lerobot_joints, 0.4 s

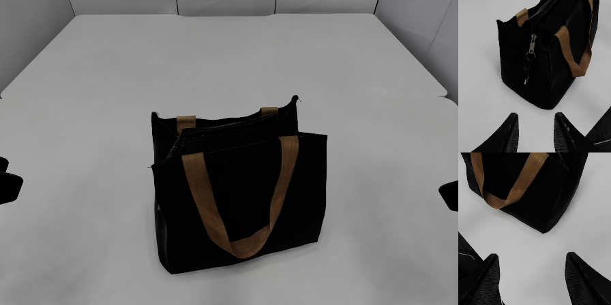R joints 3 47 -45 30 62 -53, 195 -203 263, 45 46 -76, 73 -68 2, 48. L joints -5 42 -38 -36 53 49, 193 184 260, 53 -53 -66, -69 -73 3, 26. Camera 27 -9 447, 72 1 -69, 1 -100 0
{"right_j1.pos": 2.7, "right_j2.pos": 47.3, "right_j3.pos": -44.6, "right_j4.pos": 29.5, "right_j5.pos": 62.2, "right_j6.pos": -52.8, "right_grip.pos": 48, "left_j1.pos": -4.9, "left_j2.pos": 41.6, "left_j3.pos": -38.0, "left_j4.pos": -35.8, "left_j5.pos": 53.1, "left_j6.pos": 49.5, "left_grip.pos": 26}

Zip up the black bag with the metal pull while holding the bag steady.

{"right_j1.pos": 2.9, "right_j2.pos": 76.4, "right_j3.pos": -53.3, "right_j4.pos": 46.4, "right_j5.pos": 54.1, "right_j6.pos": -82.2, "right_grip.pos": 42, "left_j1.pos": -9.8, "left_j2.pos": 73.8, "left_j3.pos": -43.3, "left_j4.pos": -61.0, "left_j5.pos": 42.4, "left_j6.pos": 90.0, "left_grip.pos": 17}
